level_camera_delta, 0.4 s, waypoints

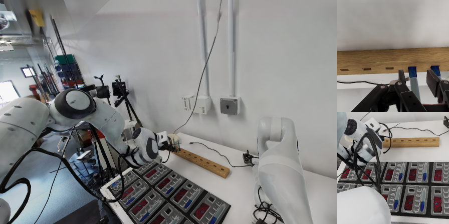R -53 568 796, 49 73 48, -69 -1 72, 37. Camera 644, -5 34 94, 99 16 0

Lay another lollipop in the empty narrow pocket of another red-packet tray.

R525522535502497495500
